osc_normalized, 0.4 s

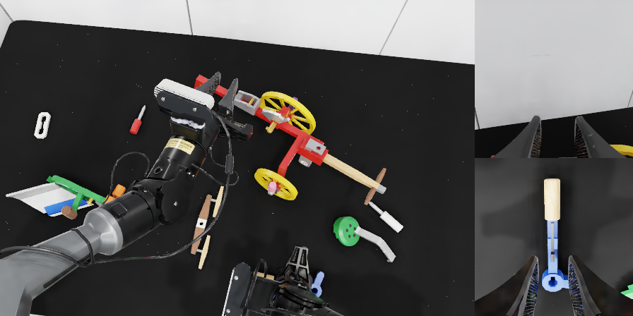R 173 -82 65, 25 -5 -97, 96 -14 25, 21. L 456 45 202, 94 -31 -16, -30 -95 5, 24. Camera 103 -8 800, 36 3 -93, 9 -100 0

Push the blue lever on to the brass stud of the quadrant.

[0.023, -0.014, -0.148, -0.003, 0.001, 0.005, 0.57, 0.000, 0.000, 0.000, 0.000, 0.000, 0.000, 0.52]
